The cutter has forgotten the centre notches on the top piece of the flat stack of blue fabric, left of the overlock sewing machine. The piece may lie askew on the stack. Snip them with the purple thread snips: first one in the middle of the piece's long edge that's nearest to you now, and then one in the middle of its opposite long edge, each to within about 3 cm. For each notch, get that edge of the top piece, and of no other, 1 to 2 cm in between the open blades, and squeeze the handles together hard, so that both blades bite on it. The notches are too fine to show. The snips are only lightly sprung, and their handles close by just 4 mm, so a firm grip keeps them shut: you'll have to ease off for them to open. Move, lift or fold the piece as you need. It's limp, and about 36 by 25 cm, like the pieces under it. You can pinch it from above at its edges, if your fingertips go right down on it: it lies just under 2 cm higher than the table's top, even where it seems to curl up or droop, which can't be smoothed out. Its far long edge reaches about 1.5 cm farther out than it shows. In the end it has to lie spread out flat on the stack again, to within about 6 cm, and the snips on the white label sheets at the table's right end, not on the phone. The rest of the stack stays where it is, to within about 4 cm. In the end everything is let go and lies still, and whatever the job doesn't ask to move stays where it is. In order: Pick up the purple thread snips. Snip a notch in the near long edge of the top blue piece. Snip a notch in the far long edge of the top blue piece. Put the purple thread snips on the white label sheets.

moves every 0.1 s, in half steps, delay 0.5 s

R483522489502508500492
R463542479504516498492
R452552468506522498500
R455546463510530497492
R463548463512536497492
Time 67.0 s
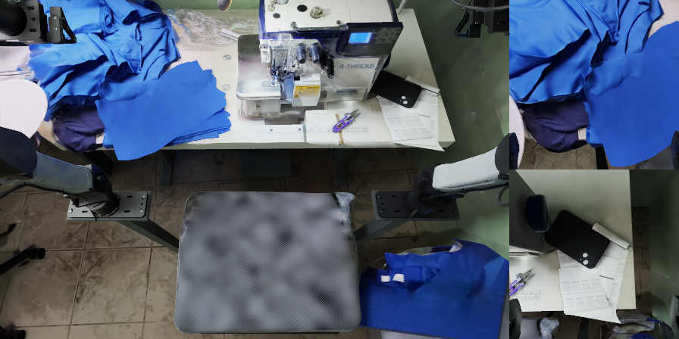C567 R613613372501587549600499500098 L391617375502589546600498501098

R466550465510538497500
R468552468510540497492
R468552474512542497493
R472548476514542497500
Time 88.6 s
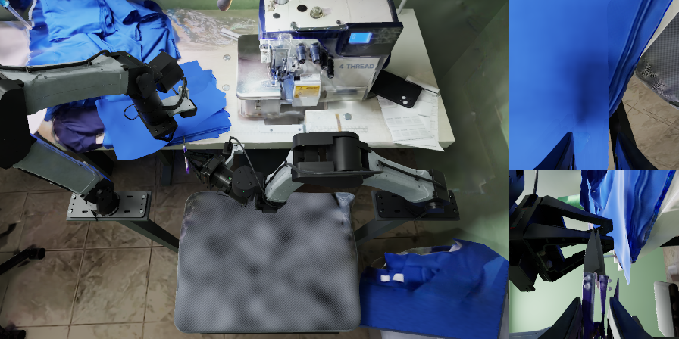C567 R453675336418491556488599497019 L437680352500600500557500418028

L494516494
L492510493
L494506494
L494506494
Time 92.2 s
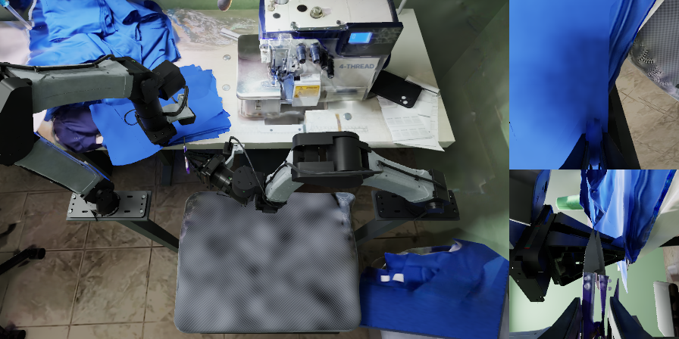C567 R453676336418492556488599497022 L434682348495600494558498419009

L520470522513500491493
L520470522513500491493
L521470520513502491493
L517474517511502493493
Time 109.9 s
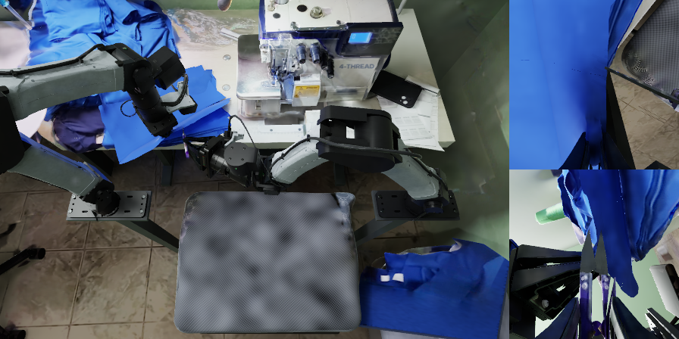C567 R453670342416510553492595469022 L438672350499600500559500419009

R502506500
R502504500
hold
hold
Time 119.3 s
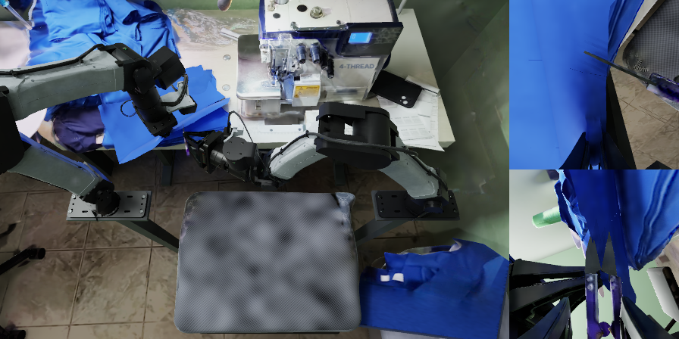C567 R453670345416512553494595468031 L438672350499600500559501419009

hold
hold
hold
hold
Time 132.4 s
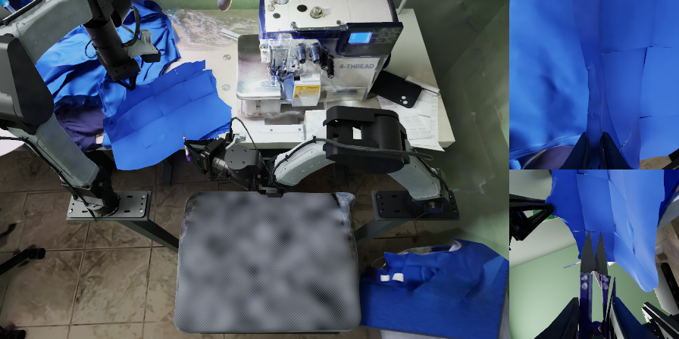C567 R454667339416512553494595469022 L417659378498600496559498419009

R500504498502502500500 L516486467506500496493
R498506496506502502500 L518488469506500496493
R499508492508502503500 L518492469506502496493
R497518490508502499500 L520494469506502496493
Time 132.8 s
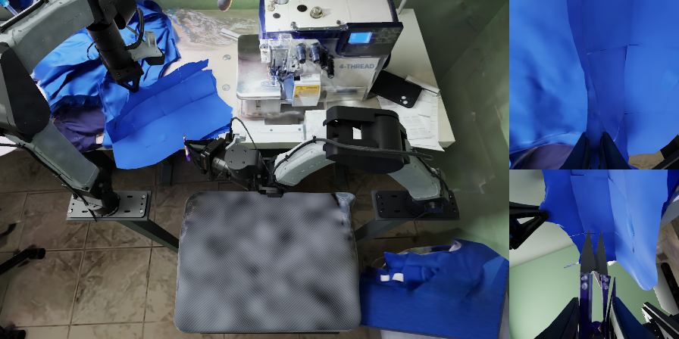C567 R454667339416512553494595469022 L420657374498600497557498418009

R497532488508502497500 L518496469506500496493
R497536488508502497500 L520498473508500497493
R497536490510502497500 L520500475508500497493
R495532490510504497500 L520502475506500496493
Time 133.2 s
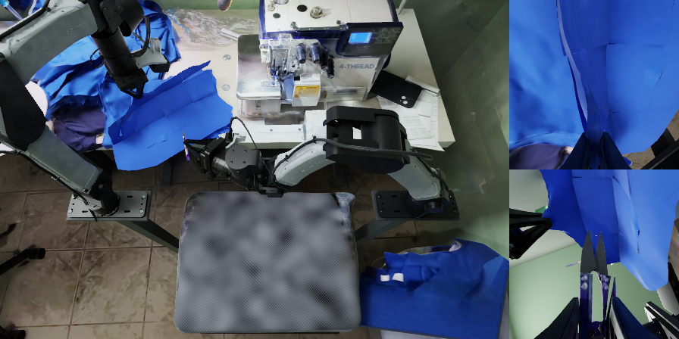C567 R454665339416509553491595470022 L424657368498600496555498417009

R493532489510504497500 L518504477506500496493
R493528489510504497500 L518506477506500496493
R491524491510504499500 L518508479506500496493
R488518493510504501500 L518510479508500497493
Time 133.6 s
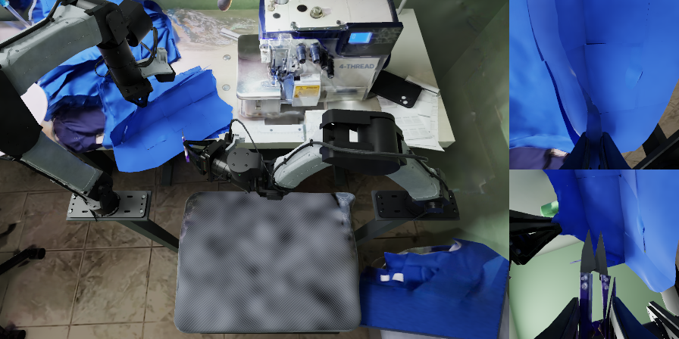C567 R454667338416506553491596474022 L427659363497600496553498415009

R488520493510504501500 L516512479508500495493
R488522493512502501500 L516512479506500496493
R488524493512502501500 L513512483506500496493
R488524493512502499500 L513516485506500496493
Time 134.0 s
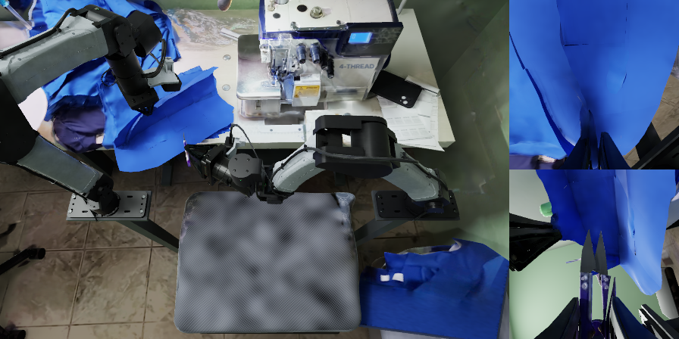C567 R454669337416505554492597478022 L430661359497600496551498414009

R488524493510504499500 L511518485506500496493
R488522493510504501500 L511520485506500496493
R488522493510502501500 L511524487504500496493
R490526495510502499500 L509530487
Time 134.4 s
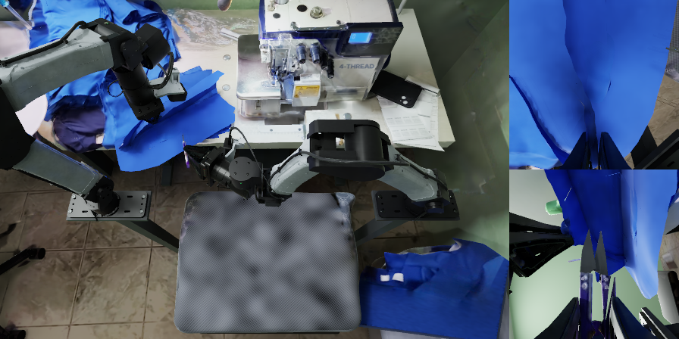C567 R453670337416500555490598484022 L433666354497600497549499413009

R492524495508502499500 L507528486
R492518495506502500500 L507522490
R492514493 L506518494
R494514494 L504512496
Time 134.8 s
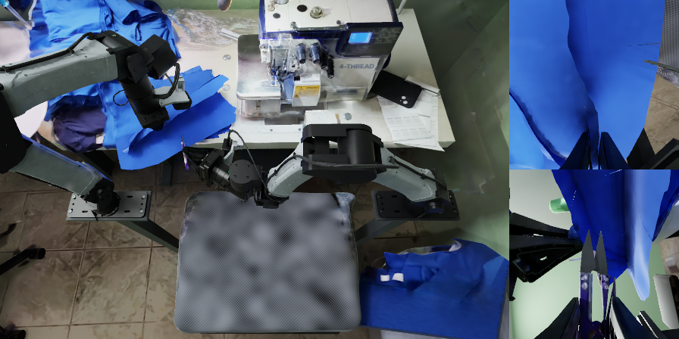C567 R452672336417497556489599488022 L435669352498600499548500412009

R494514494 L504512498
R494514494 L504514500
R496514494 L502518498
R498508496 L502520498
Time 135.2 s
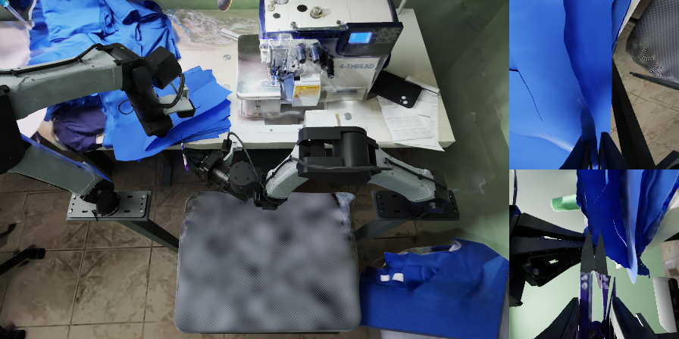C567 R452673336417496556489599491022 L436673350498600499548500412009

L502514498
L502508500
hold
hold
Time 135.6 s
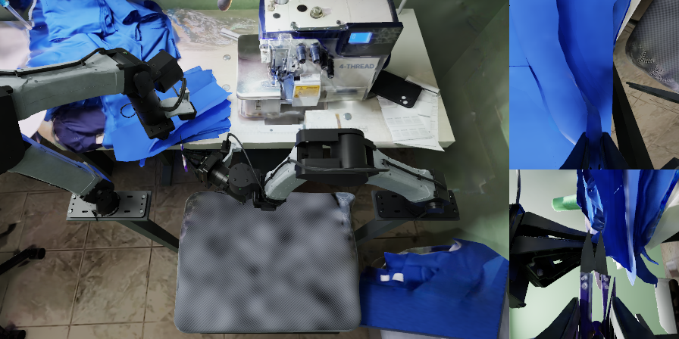C567 R451675336417495556489599492022 L437676349498600499548500412009

hold
hold
hold
hold
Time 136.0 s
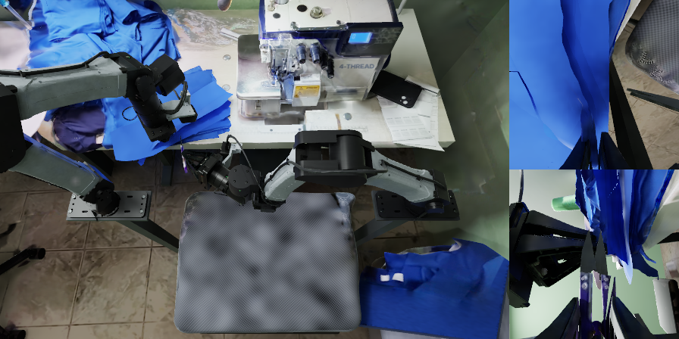C567 R451675336418495556489599492022 L437677349498600499548500412009

hold
R498504504
R498510506
R498510506
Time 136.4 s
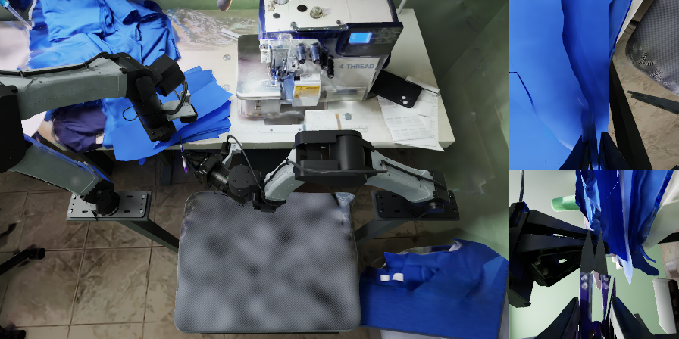C567 R451675336418495556489599492022 L437678349498600499549500413009

R499508512
R497504518
R497500520
R499502518
R501502516
R501502512
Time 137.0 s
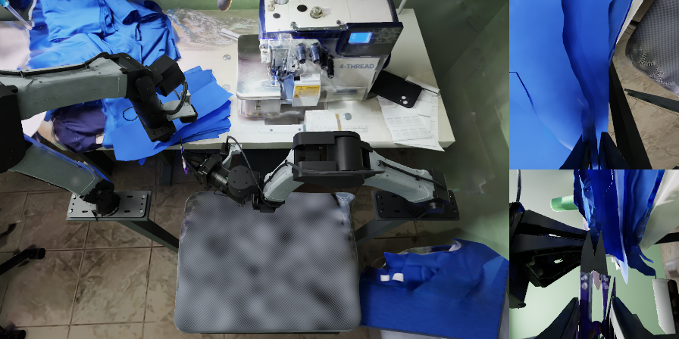C567 R451676336418495556489599492022 L437678349498600499549500413009

R499502510
R499502510
R499502510
R499502508
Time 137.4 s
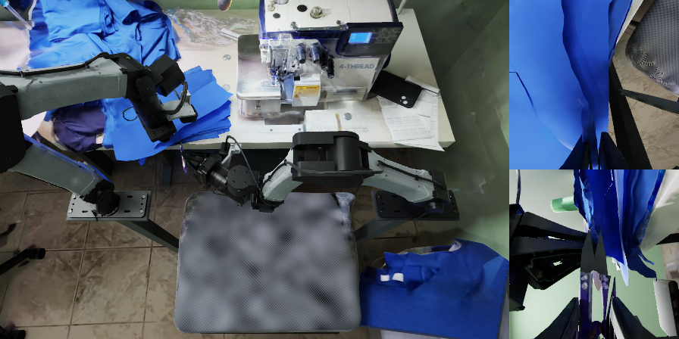C567 R450676337418495557488599492022 L437678349498600499549500413009

R500502504
hold
hold
hold
hold
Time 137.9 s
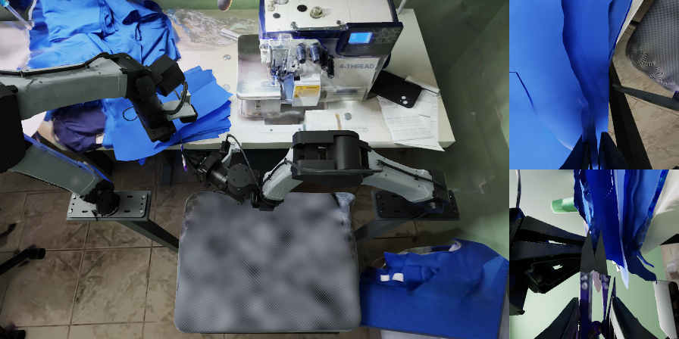C567 R451676338418495557488599492022 L437678349498600499549500413009

hold
R500502504496500498500
R500502506492500497500
R499498508492500499500
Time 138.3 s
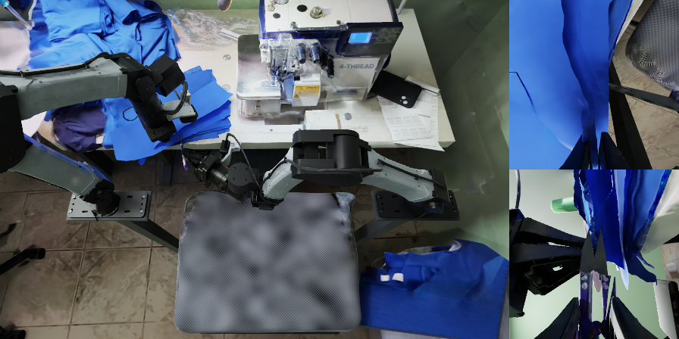C567 R450676338418495556488599492022 L437678349498600499549500413009

R499488510494500504500
R497482510496500506500
R497480512
R497480510
R496480506
R496480502
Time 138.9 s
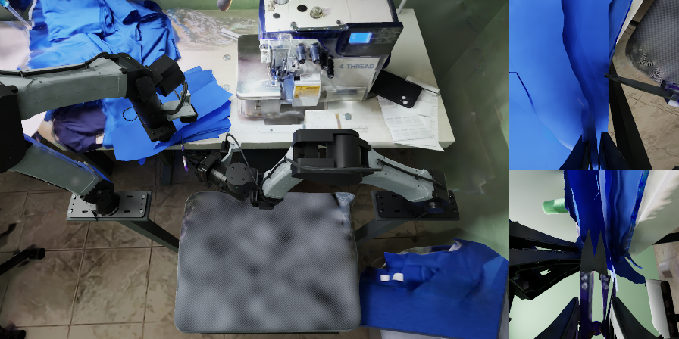C567 R450679339417499556492599490022 L437678349498600499549500413009

R496480500
R498482500
R498482500
R498482500
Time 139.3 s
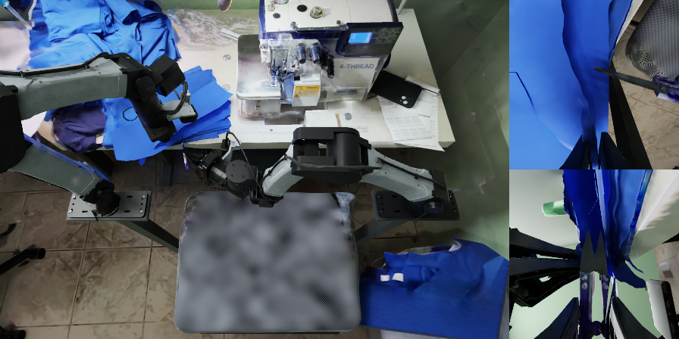C567 R450679340417499556491599489022 L437678349498600499549500413009

R498482500
R498484500
R498484500
R498484500
R498484500
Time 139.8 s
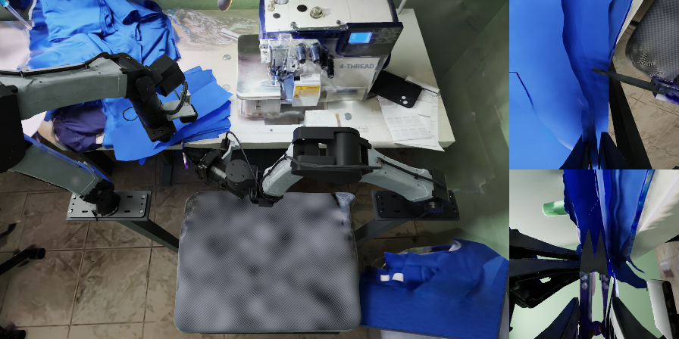C567 R450679340417499556491599489022 L437678349498600499549500413009

R498484500
R498484500
R498484500
R498488500
R500494500
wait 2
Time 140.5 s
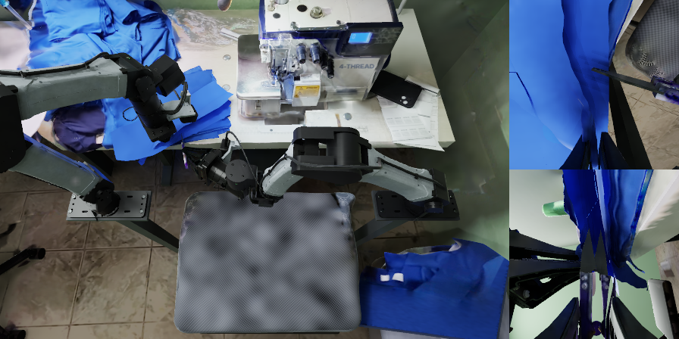C567 R450679340417499556491599488022 L437678349498600499549500413009

R502500496
R503498490
R503498490
R505498490
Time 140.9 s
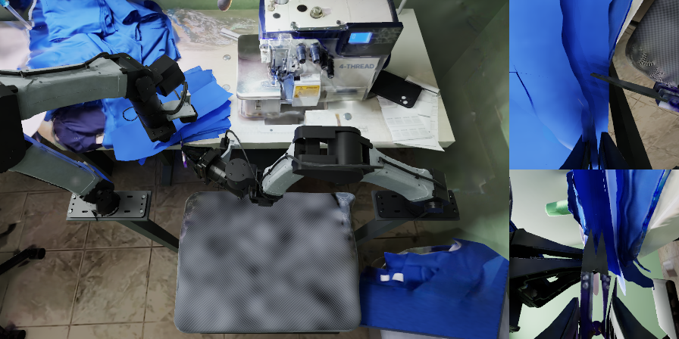C567 R450677340417498556490599488022 L437678349498600499549500413009

R505498490
R505498488
R505500488
R507506488
R507510490
R507510490
R507510492
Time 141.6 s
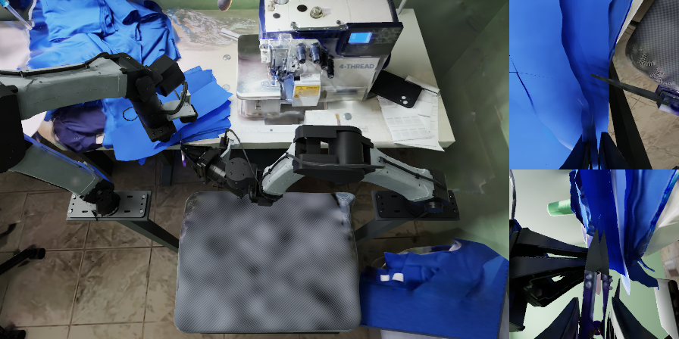C567 R450675340417497556488599489022 L437678349498600499549500413009

R506510496
R506508500
R504506502
R502504500
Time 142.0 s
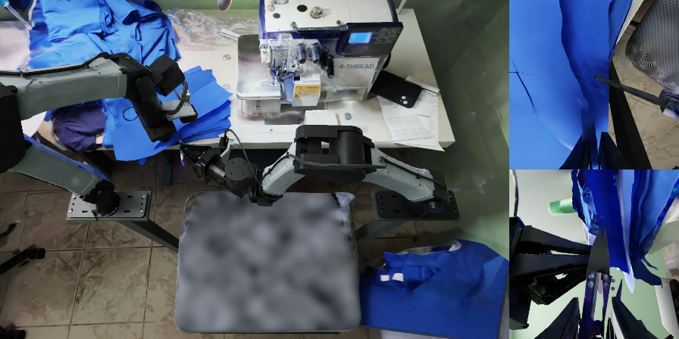C567 R450675339417497556489599489022 L437678349498600499549500413009

hold
hold
R500500502
R500498502
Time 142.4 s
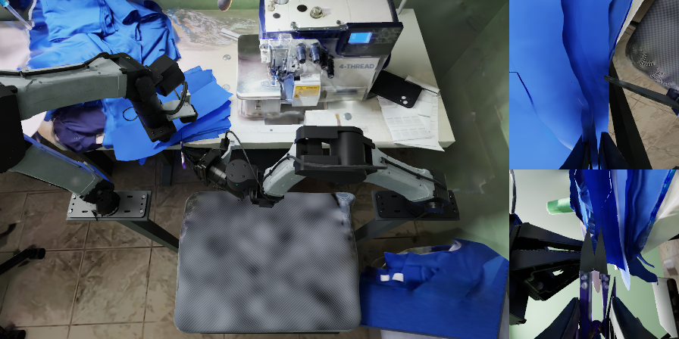C567 R450676339417498556490599488021 L437678349498600499549500413009

R500500506
R499500510
R499500512
R499500516
R497500514
R497500512
R497500514
R497500512
R497500514
R497500510
R496500506
R496500500
R494500498
R496498498
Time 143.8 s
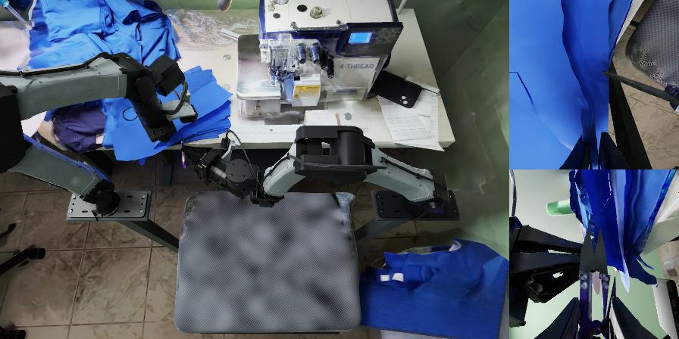C567 R451676340418498557490599488021 L437678349498600499549500413009

hold
hold
hold
R500504506
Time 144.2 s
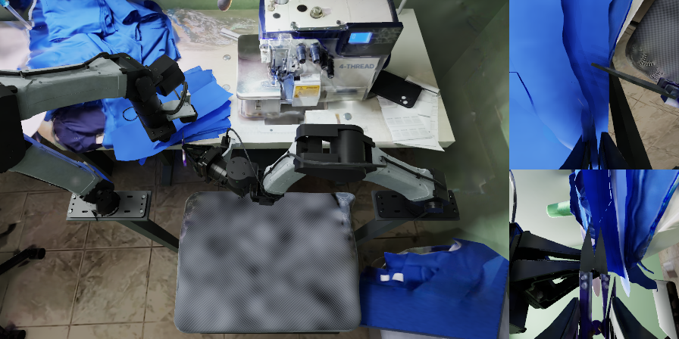C567 R451676341418498557490599489021 L437678349498600499549500413009

R499504510
R499504516
R499506520
R499506516
R499506512
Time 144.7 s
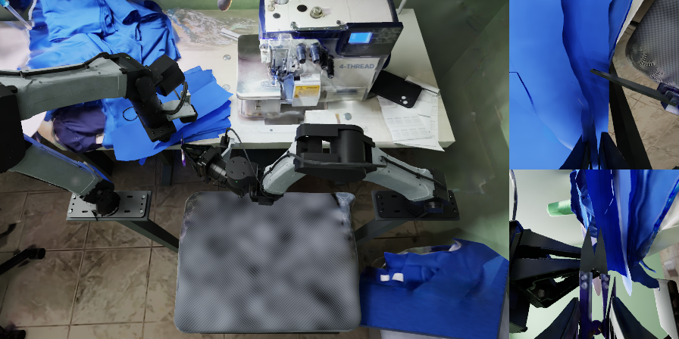C567 R450675341417498556489599489021 L437678349498600499549500413009

R501506508
R501506508
R501506508
R501506508
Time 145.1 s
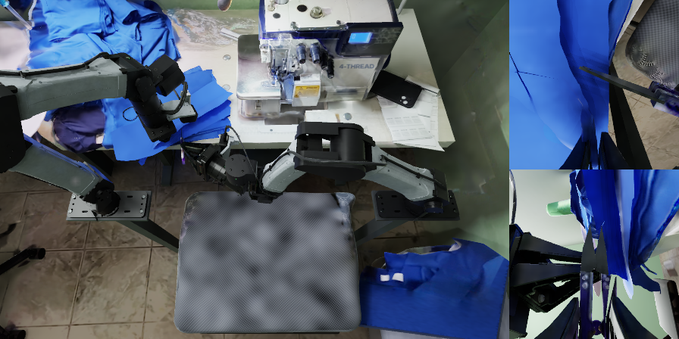C567 R450675342417498556490599488021 L437678349499600499549500413009

R502506506
R502506506
R502508506
R502508506
R502508504
R504506504
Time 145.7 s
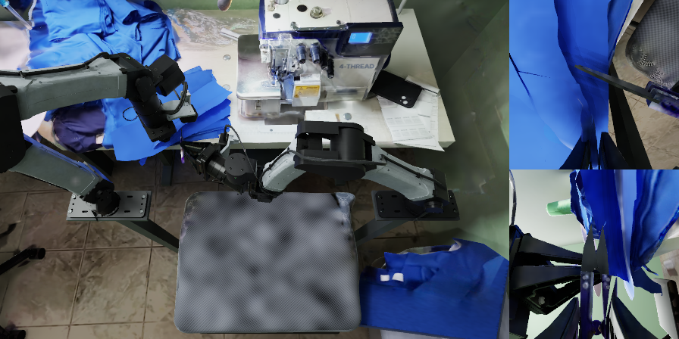C567 R450675343417498556490599488021 L437678349499600499549500413009

R504506502
R502506500
R502506500
R502504500
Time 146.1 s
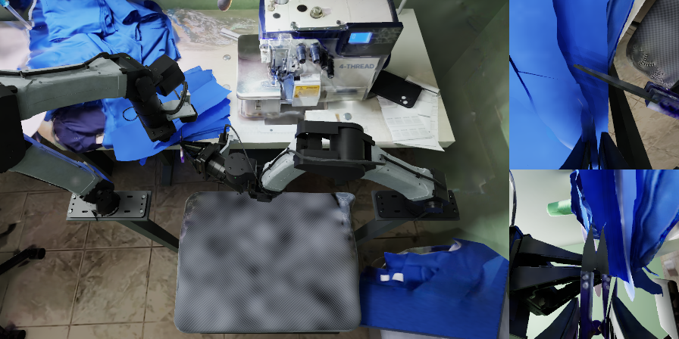C567 R449675343417498556490599488021 L437678349498600500549501413009

R502504500
R502504500
R502504500
R502504500
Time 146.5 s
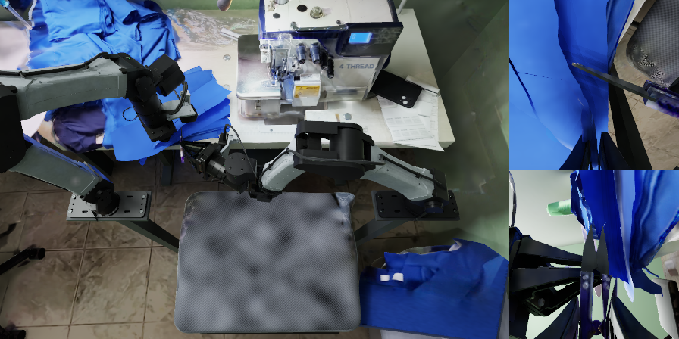C567 R449675343417497556489599489021 L437678349498600500549501413009

R502504498
hold
R502504500
R502504498
R502504500
R502506500
R500508500
R500508502
R500506504
R500504504
R500502502
hold
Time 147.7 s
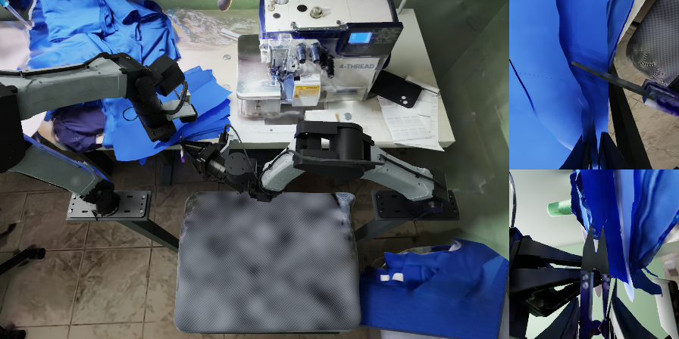C567 R449675343417497556489599489022 L437678349498600500549500413009

hold
hold
hold
hold
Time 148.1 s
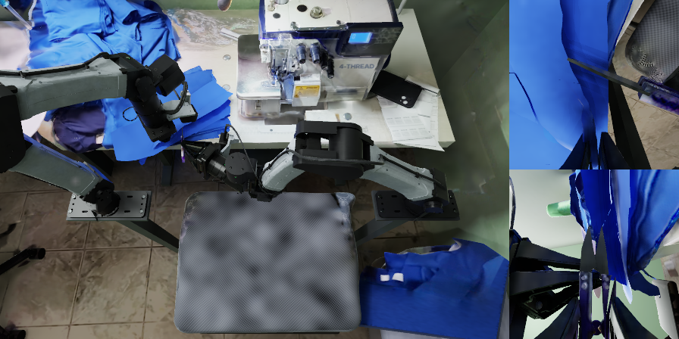C567 R450676344417498556489599489022 L437678349499600499549500413009

hold
R498502500500500500478
R498502500500500500478
R498502500500500500480
R498502502500500500480
R498500500500500500480
R498500500
R500502500
R500502500
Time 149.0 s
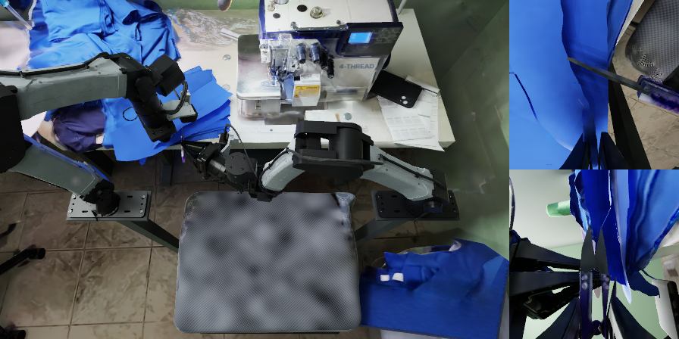C567 R450676344417498556489599489020 L437678349499600499549500413009

R500500500
R500502500500500500509
hold
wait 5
R500502500500500498514
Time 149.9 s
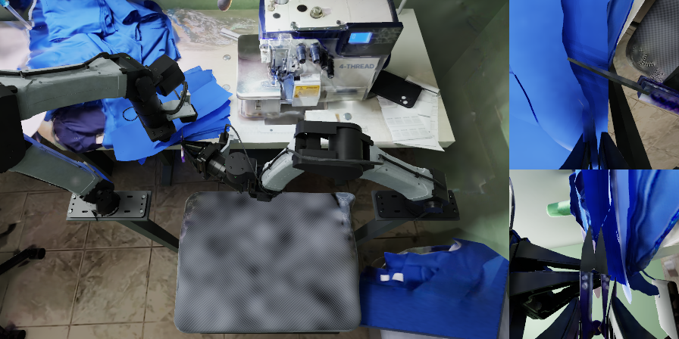C567 R450676344417497556489599489021 L437678349498600500549500413009

hold
R500502500500500498494
R500502498500500498487
R500502498500500500494
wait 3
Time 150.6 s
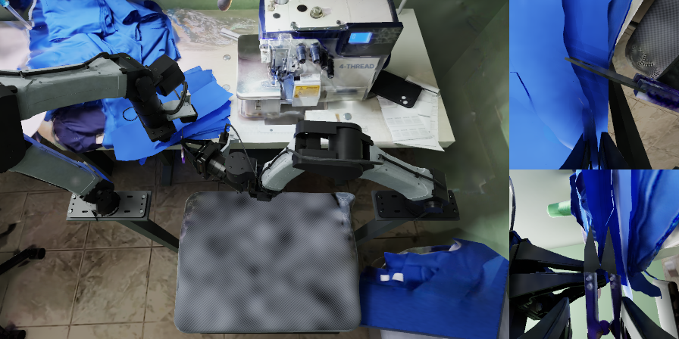C567 R450676344417497556489599489028 L437678349499600499549500413009

hold
hold
hold
hold
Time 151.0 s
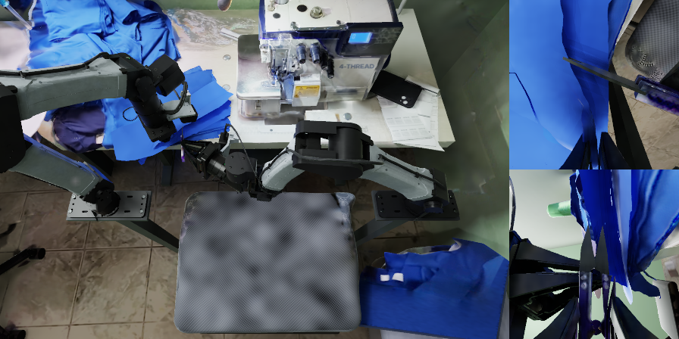C567 R450676344417497556489599489022 L437678349499600499549500413009

R500500494
R501500488
R501500480
R504498478
R504498476
R504498472
R502496468
R504496466
R505494464
R504494470
R504490478
R503490482
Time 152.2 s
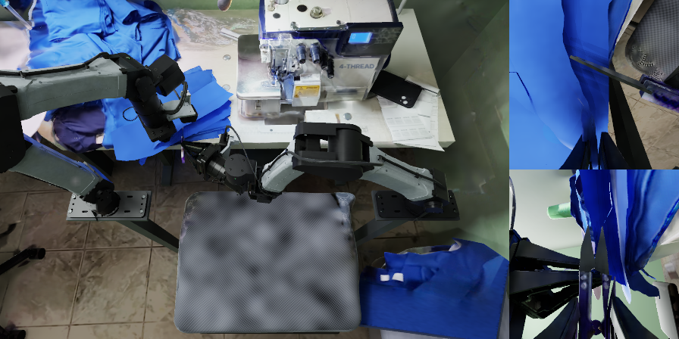C567 R450676343418497557489599489022 L437678349499600499549500413009

R505490484
R505490484
R503490484
R501488486
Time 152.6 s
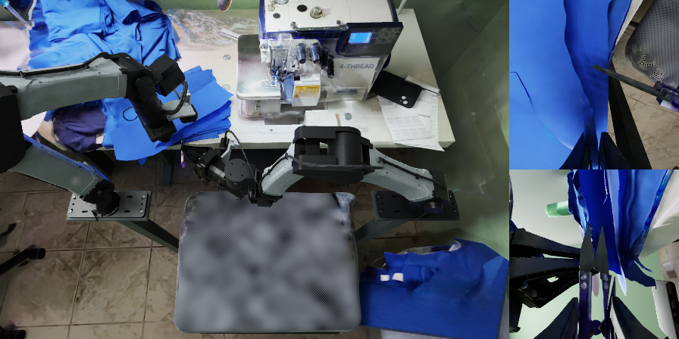C567 R450677340418498557490599489022 L437678349499600499549500413009

R499486488
R498484494
R498480500
R498480502
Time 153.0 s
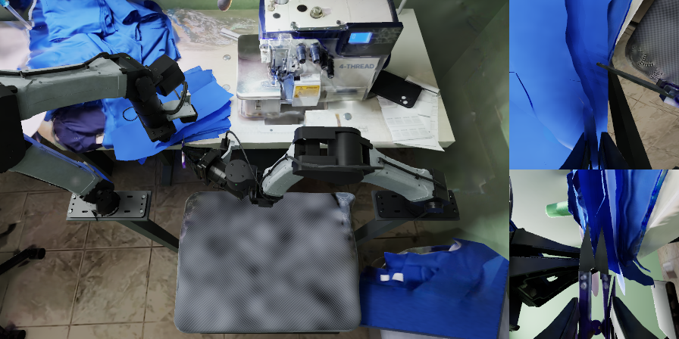C567 R450677340418498557490599489022 L437678349499600499549500413009

R498480502
R498482502
R498482502
R498482502
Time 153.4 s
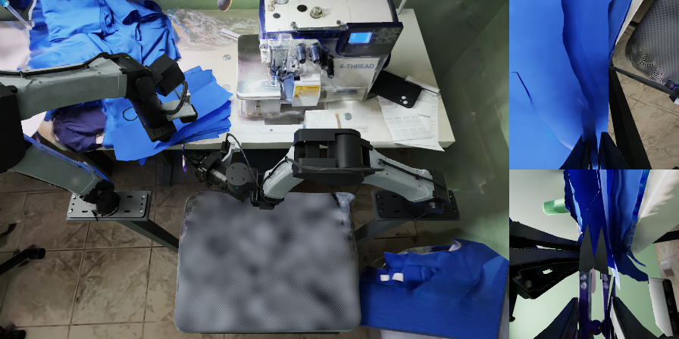C567 R450678338417499556491599489022 L437678349499600499549500413009

R500484502
R500490502
hold
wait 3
R500502500500500498478 L493474508
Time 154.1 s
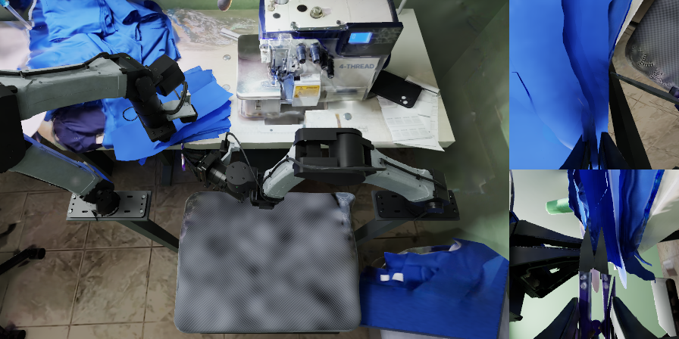C567 R450676338417497556489599489022 L437678349499600499549500413009

R500502500500500498478 L489448517
R529496492505496492481 L490430533
R555490482511492485481 L496424550511500493493
R572480475515488483481 L492428548511500493493
R546478477513488489490 L495446538509502493493
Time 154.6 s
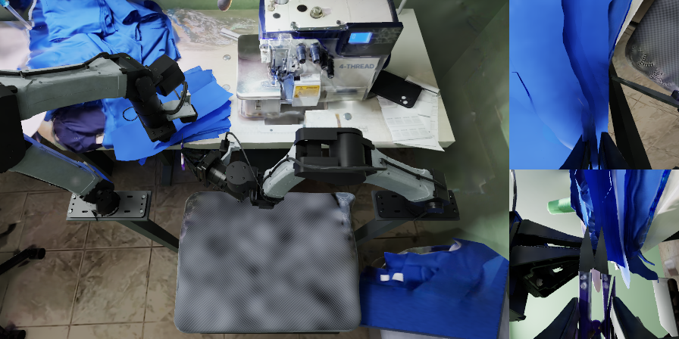C567 R450676338417497556489599489020 L437678349498600499549500413009

R546482477515486485490 L491450541509502493493
R558490476518482479490 L485450547508500495493
R568490477520482477490 L482446553508500497493
R567484483522480478490 L476452558506500496493
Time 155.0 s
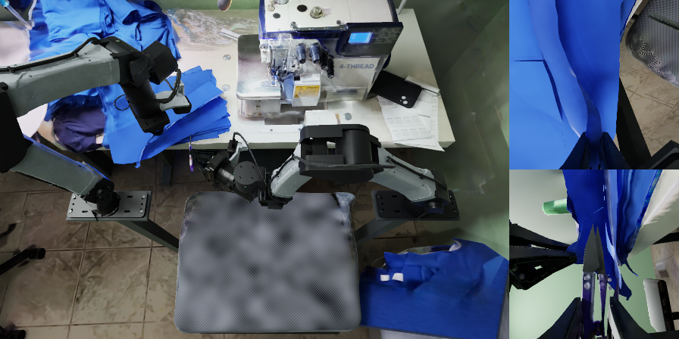C567 R457676337417501556495599491019 L433670351496600496551498414009

R569484489524478476490 L471460564504500498493
R560490496522480478490 L472468560504500498493
R562492497522478476490 L472474560504502498493
R567498493522478472490 L467478562504500498493
